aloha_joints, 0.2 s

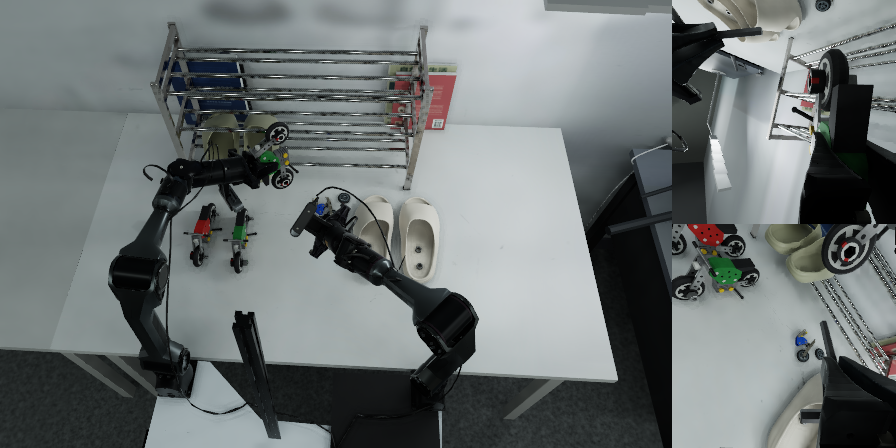R joints 45 86 -60 -40 23 11, 334 -32 205, 71 33 -62, 68 -52 51, 8. L joints -4 98 -83 -73 53 -104, 436 95 289, 47 -81 -35, 80 56 -22, 23. Camera -349 -123 1351, 51 4 -86, 6 -100 -1
[-0.066, 1.714, -1.441, -1.277, 0.933, -1.823, 0.23, 0.792, 1.497, -1.052, -0.691, 0.396, 0.185, 0.08]

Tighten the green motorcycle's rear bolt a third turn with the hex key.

[-0.066, 1.714, -1.441, -1.277, 0.933, -1.823, 0.00, 0.904, 1.527, -1.123, -0.940, 0.617, 0.299, 0.00]
